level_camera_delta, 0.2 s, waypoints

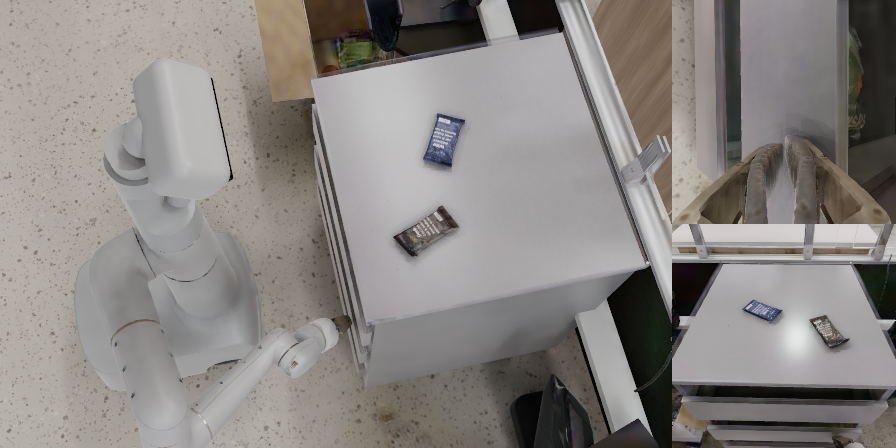R 26 2167 483, 54 71 46, 73 -66 16, 0. Camera 1769, 0 94 33, 100 0 0

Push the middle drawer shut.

R501500500500500500500
